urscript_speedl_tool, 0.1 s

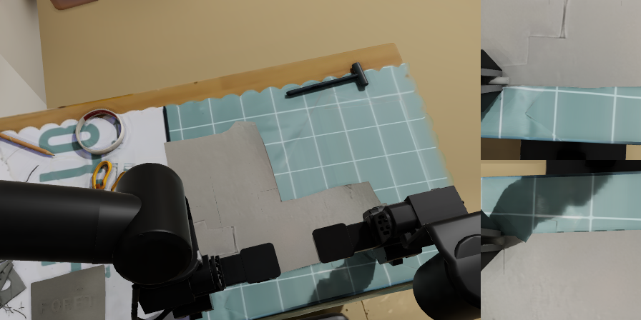R 224 738 123, 0 100 1, -23 -1 97, 9. L -72 740 47, 1 100 0, 24 0 -97, 9. Camera 756, 0 94 35, 100 0 0

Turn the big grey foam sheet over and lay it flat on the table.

speedl(in_tool([0.002, 0.001, -0.006, -0.03, 0.01, 0.00]), a=5) # right
rq_move(255) # right
speedl(in_tool([0.001, -0.003, -0.010, 0.01, -0.02, 0.02]), a=5) # left
rq_move(255) # left
